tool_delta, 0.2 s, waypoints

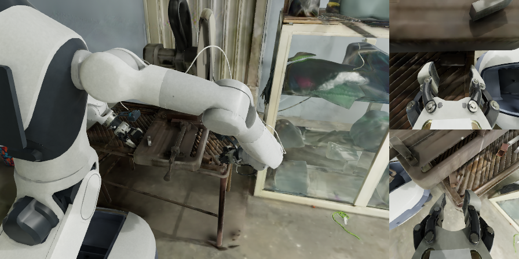R 103 674 827, -53 54 66, 78 0 63, 39. L -277 723 1000, 74 65 -15, -20 0 -98, 74. Camera 749, 0 55 84, 100 1 0

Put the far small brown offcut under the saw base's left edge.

R500500501500500500501 L501498485500500500499
